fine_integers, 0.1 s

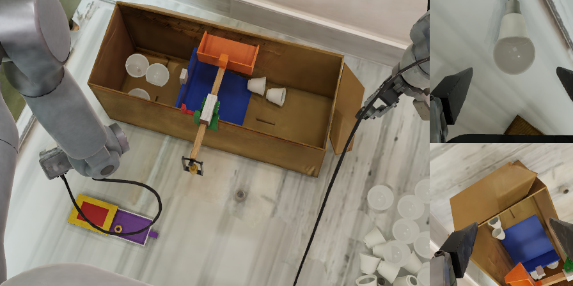R 538 -185 330, -2 19 -98, -91 41 10, 75. L 340 408 87, 16 46 -87, 64 63 45, 83. Camera 110 -14 1211, 29 9 -95, 30 -95 0
53773,-18533,32993,-16436,25564,2634,7529,34046,40802,8733,-10960,-28133,-7906,8288

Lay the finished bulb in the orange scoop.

53765,-18561,32984,-16424,25568,2641,7570,34180,41259,8112,-10758,-28089,-7859,8426
